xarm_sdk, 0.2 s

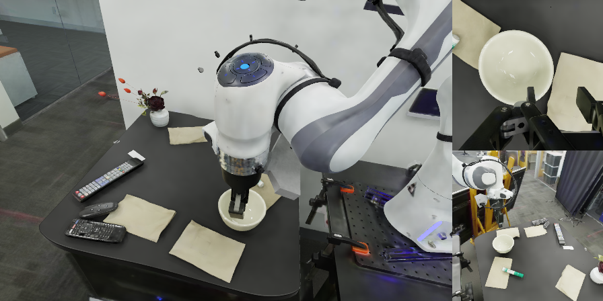R 459 140 156, -6 -20 -98, -1 98 -20, 49. Camera 450 513 608, 11 -77 -63, -98 -20 7
arm.set_servo_cartesian([459.2, 140.0, 155.7, -168.7, -3.5, -179.9])
arm.set_gripper_position(474)

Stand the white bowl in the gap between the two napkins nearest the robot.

finish()
